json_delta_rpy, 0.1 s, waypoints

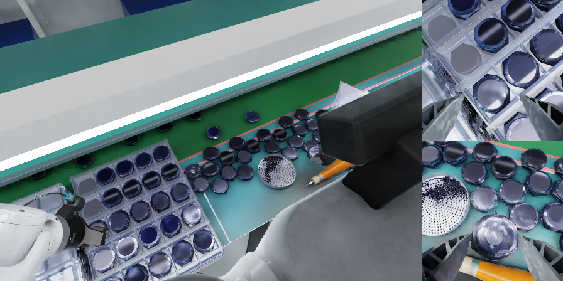R 235 -317 70, 42 11 -90, 27 -96 1, 54. L 305 349 107, 28 -17 -94, -62 -78 -4, 69. Camera 21 171 727, 51 -27 -82, -46 -89 0

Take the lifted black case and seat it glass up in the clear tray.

{"right": {"position": {"x": 33.1, "y": 12.1, "z": 16.3}, "rotation": {"roll": -1.1, "pitch": -5.3, "yaw": 4.6}, "grip": 0.17}, "left": {"position": {"x": 0.6, "y": 0.3, "z": 1.1}, "rotation": {"roll": 0.0, "pitch": -0.1, "yaw": 0.1}, "grip": 0.83}}
